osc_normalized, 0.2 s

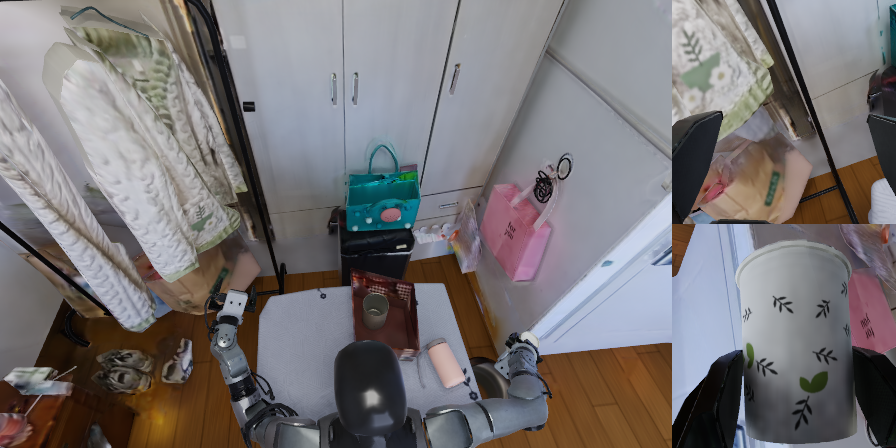R 246 -502 34, 53 -53 -66, 78 60 15, 56. L 394 316 208, 99 -7 -11, -11 -91 -39, 81. Camera -104 70 1063, 63 -3 -77, -6 -100 -1

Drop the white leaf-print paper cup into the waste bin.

[0.001, -0.029, -0.015, -0.046, 0.020, -0.015, -0.31, 0.000, 0.000, 0.000, 0.000, 0.000, 0.000, -1.00]
